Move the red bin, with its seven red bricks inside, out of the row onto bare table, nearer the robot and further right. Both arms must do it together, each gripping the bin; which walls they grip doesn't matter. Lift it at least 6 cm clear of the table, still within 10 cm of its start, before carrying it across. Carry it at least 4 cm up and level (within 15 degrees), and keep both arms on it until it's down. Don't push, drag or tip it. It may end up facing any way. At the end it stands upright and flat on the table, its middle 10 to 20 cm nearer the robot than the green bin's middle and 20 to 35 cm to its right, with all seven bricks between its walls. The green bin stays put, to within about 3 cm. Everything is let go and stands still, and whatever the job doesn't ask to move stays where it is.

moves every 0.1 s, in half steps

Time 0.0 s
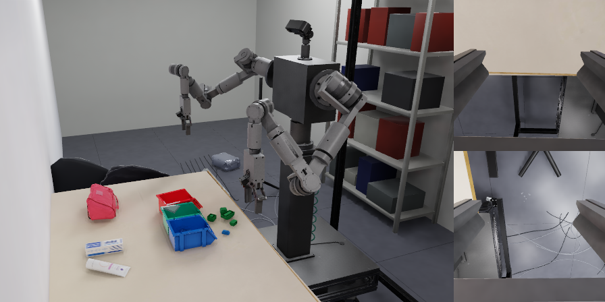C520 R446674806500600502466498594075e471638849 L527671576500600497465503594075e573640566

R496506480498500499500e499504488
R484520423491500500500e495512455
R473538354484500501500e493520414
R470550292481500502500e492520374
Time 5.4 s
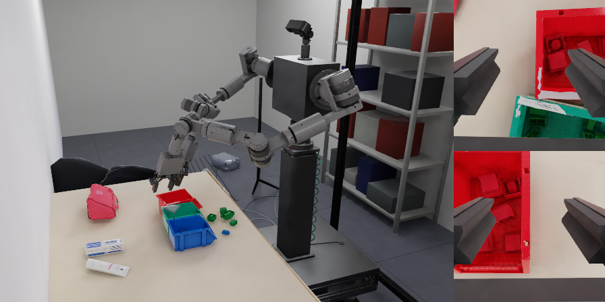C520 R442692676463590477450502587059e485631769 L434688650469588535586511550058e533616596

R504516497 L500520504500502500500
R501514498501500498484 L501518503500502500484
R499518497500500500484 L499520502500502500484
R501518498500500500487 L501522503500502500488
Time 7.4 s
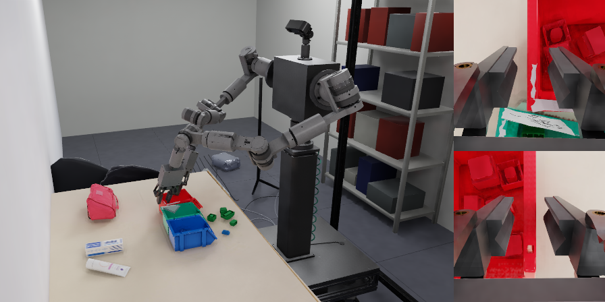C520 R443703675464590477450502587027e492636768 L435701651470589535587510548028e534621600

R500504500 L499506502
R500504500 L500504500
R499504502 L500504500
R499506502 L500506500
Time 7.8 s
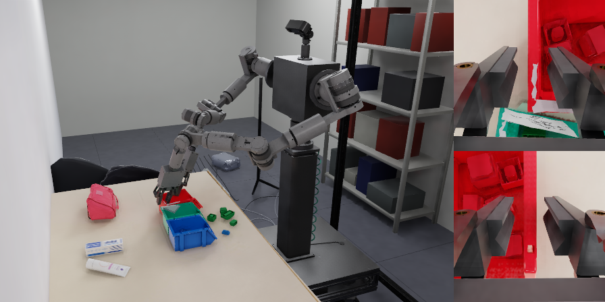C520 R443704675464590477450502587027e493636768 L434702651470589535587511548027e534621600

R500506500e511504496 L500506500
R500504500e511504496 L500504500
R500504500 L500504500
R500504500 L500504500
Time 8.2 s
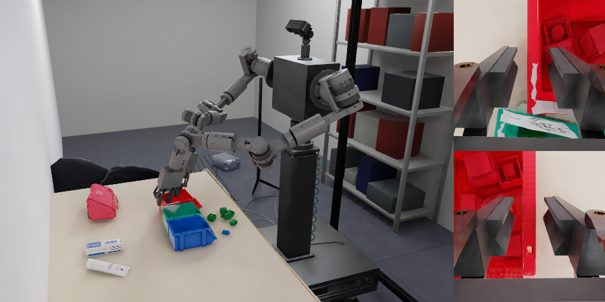C520 R443705676464590477450502587027e494637768 L434703651470589535587511548027e534621601

R500502500502500501474 L500502500498500499473
R500500500500500500474 L500500500500500500473
R500500500500500500483 L500500500500502500483
R499502502500500500491 L500500500500502500490
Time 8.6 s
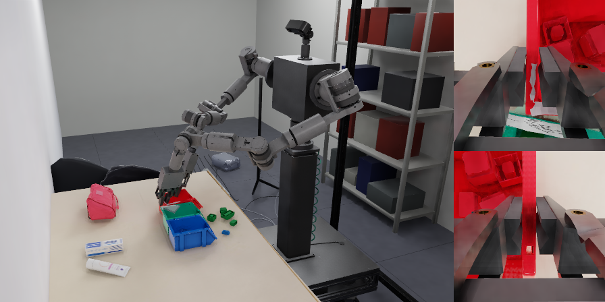C520 R443705676464590477450502587010e494637768 L434703651470589535587510549011e534621601

R500500500500500500491 L500500500500502500491
R500500500500500500491 L500500500500500500491
hold
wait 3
R499488502 L499488502
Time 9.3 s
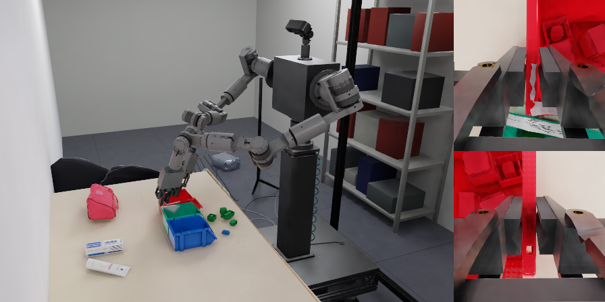C520 R443705676464590477450502587010e494637768 L434703651470589535587510549011e533621601

R499476502 L499476502
R497452501 L499452502
R498432504 L498432504
R499426506 L499428506
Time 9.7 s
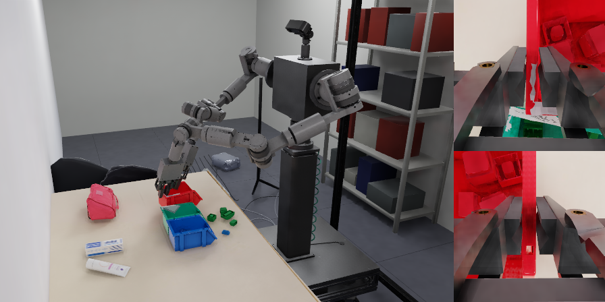C520 R443696677464590478450501587010e492635767 L434694652470589535587510549011e533618599

R501430507 L500432509
R504448511 L503448512
R506462512 L506462512
R504482506 L504482506
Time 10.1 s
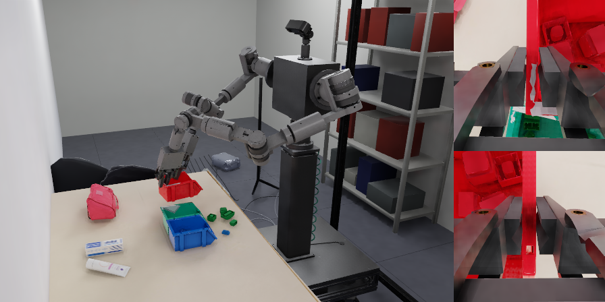C520 R444684679463590477450501587010e490633767 L435682654470589535587510549010e531614597

R500496500 L501496503
hold
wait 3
R506496510 L505496509
R512494521 L510494520
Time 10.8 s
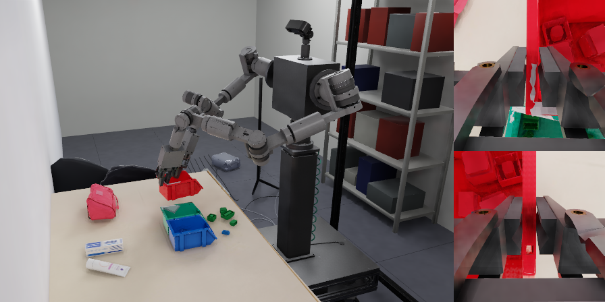C520 R444683680463590477450502587010e489634768 L436681655470589535587510549010e531614597

R513494524 L513494524
R514500522 L514500522
R513504524 L514504522
R515506525 L515506525
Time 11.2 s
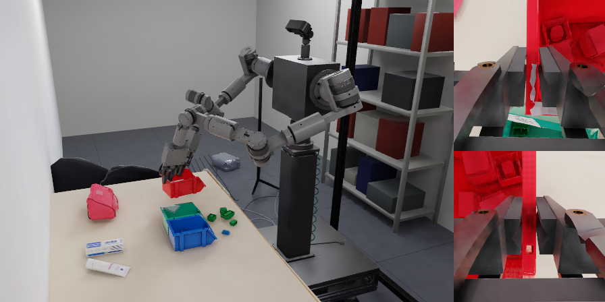C520 R447683685463590477450502587010e490637771 L438681660470589535587510549010e532616597

R515506525 L513506524
R513506524 L513506524
R513506524e515522514 L515506525
R509504518e515518510 L510504516
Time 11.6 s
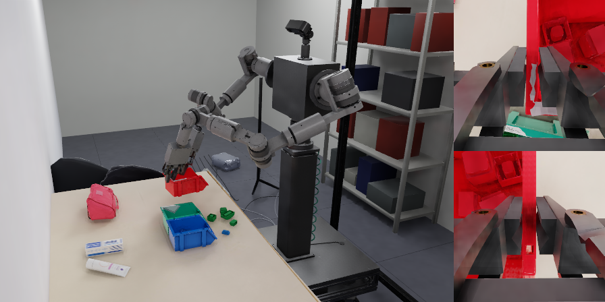C520 R450684690464590477450502586010e491641775 L441682665470589535586510549010e532618599

R511504519 L509504518
R514504522 L512504521
R515506525 L515506525
R513506524 L515506525
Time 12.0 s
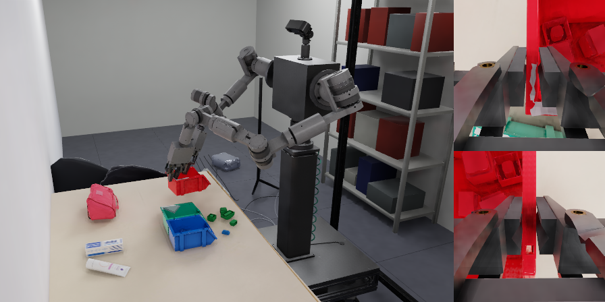C520 R452685695463590477450502587010e493644778 L443683670470589535587510549010e533619600

R513506524 L513506524
R515504525 L513506524
R509504518 L509504518
R509504518 L509504518
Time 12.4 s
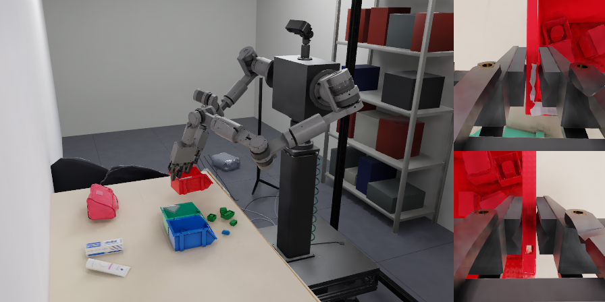C520 R455686699463590477450502587010e494647782 L446684674470589535587510549010e533621602

R514504522 L512504521
R515506525 L515506525
R515506525 L515506523
R515506525 L515506523
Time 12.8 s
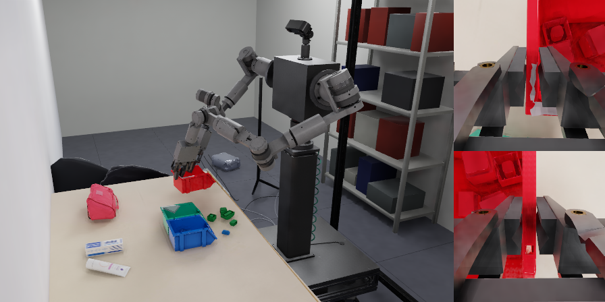C520 R458687704463590477450502587010e495650785 L449685679470588535587510549010e534622603

R513506524 L513506524
R509504518 L509504518
R509506518 L510506516
R512510521 L512510521
